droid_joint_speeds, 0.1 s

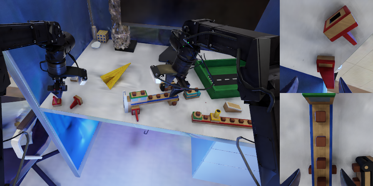R joints 17 131 117 -73 -14 -85, 422 -118 76, -6 25 -97, 97 23 0, 53. L joints -4 126 107 -70 -14 69, 425 305 62, -2 21 -98, -96 -26 -4, 53. Camera -57 8 536, 71 -2 -71, 0 -100 3

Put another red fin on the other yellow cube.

[0.00, 0.00, 0.00, 0.00, 0.00, 0.00, 0.39, 0.01, 0.06, 0.01, 0.00, -0.04, 0.05, 0.39]
